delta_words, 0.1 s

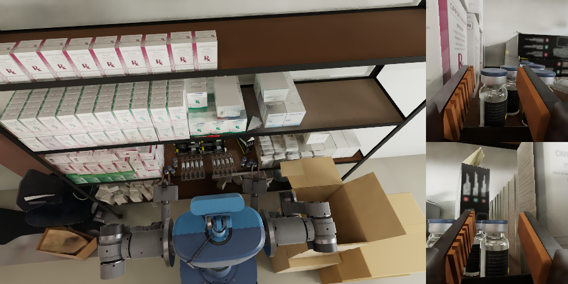R 241 1235 639, 6 -48 87, 100 -1 -7, 29. L -297 1232 592, -4 -25 97, 100 -3 4, 28. Camera 1278, -1 83 56, 100 1 0

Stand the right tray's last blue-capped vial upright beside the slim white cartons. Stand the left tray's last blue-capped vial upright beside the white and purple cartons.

R left 1 up 1 near 3 tipaway 0 close 1 L near 3 tipaway 0 open 1
